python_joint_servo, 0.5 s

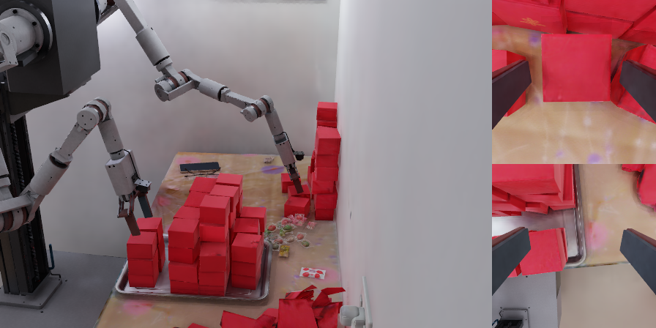R joints 113 -72 -81 -117 21 127 2, 389 -407 208, 25 1 -97, -3 -100 -2, 78. L joints -127 -102 126 -50 4 74 -54, 717 184 58, 34 9 -94, 27 -96 1, 77. Camera 886 -1699 990, -17 90 -41, 98 18 0
right.servo_j([1.972, -1.253, -1.407, -2.041, 0.370, 2.212, 0.042])
right.gripper.move(0.078)
left.servo_j([-2.208, -1.785, 2.206, -0.868, 0.065, 1.284, -0.945])
left.gripper.move(0.077)

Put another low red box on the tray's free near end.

left.servo_j([-2.222, -1.776, 2.278, -0.766, 0.018, 1.193, -0.999])
left.gripper.move(0.072)
